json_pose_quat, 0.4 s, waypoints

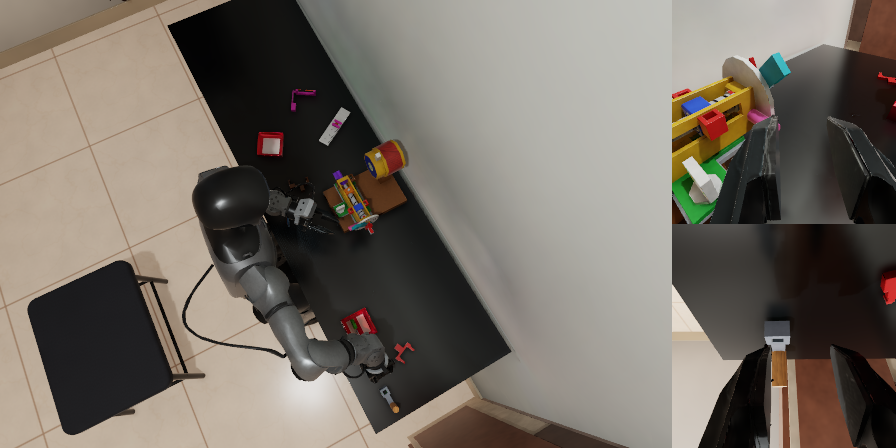R 165 -439 56, 6 -47 -88, 100 8 2, 35. L 219 -32 126, 68 -72 -13, -72 -69 0, 29. Camera 87 -322 1257, 12 25 -96, 90 -44 0
{"right": {"position": [0.165, -0.439, 0.056], "rotation": [0.185, 0.658, 0.713, -0.159], "gripper": 0.035}, "left": {"position": [0.219, -0.032, 0.126], "rotation": [0.260, 0.691, -0.297, 0.605], "gripper": 0.029}}

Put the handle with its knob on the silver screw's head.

{"right": {"position": [0.153, -0.455, 0.055], "rotation": [0.198, 0.654, 0.707, -0.185], "gripper": 0.036}}
